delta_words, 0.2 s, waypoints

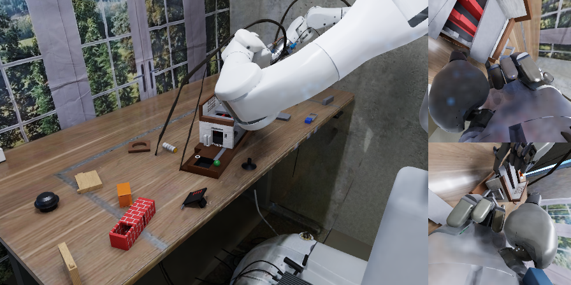R 139 367 1180, -32 17 -93, 25 -94 -25, 67, tips -78 -122 231, -77 -202 231, -38 -144 129, -10 -143 128, 2 -156 117. L 120 446 1036, -51 84 17, 36 4 93, 43, tips -67 138 224, -67 193 224, -30 148 125, -9 148 127, 6 160 114. Camera 550, 0 48 88, 100 0 0

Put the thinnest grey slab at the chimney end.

R tipaway 0 open 3t500499500i500501500m500500500 L down 1 away 5 tipaway 0 close 14i500500500
